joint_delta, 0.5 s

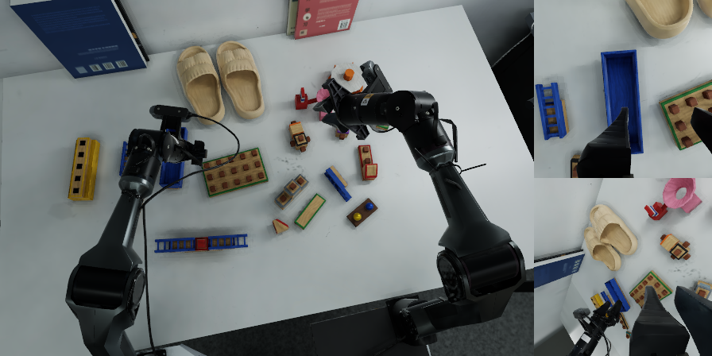R joints 4 102 -92 27 55 47, 448 -178 228, 44 42 -79, -63 -48 -61, 27. L joints -17 120 -102 -1 56 1, 475 145 93, 29 -11 -95, -33 -95 1, 73. Camera 118 13 930, 29 -6 -96, -19 -98 0

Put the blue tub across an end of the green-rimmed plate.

R500500500500500500501 L530518482506525489501
